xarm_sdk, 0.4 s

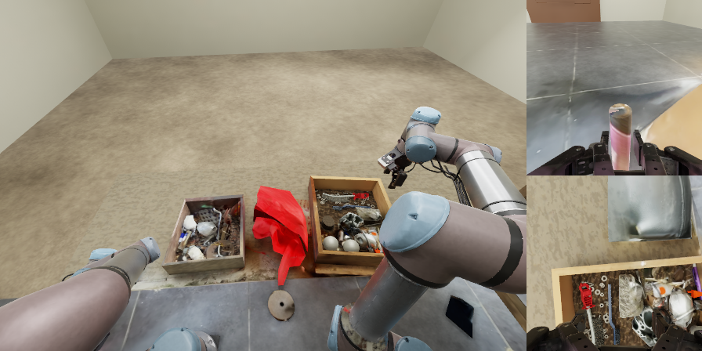R 595 -427 234, 0 1 -100, -99 13 0, 82. L -16 630 70, -81 12 -57, 14 99 0, 32. Camera -47 60 922, 69 4 -72, 4 -100 -2
right.set_servo_cartesian([595.1, -427.2, 233.6, -179.8, 0.4, -97.7])
right.set_gripper_position(791)
left.set_servo_cartesian([-16.2, 630.0, 69.6, 179.6, -55.0, 172.4])
left.set_gripper_position(314)

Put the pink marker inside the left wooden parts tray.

right.set_gripper_position(795)
left.set_servo_cartesian([-14.3, 629.9, 80.9, 179.6, -55.0, 172.4])
left.set_gripper_position(0)
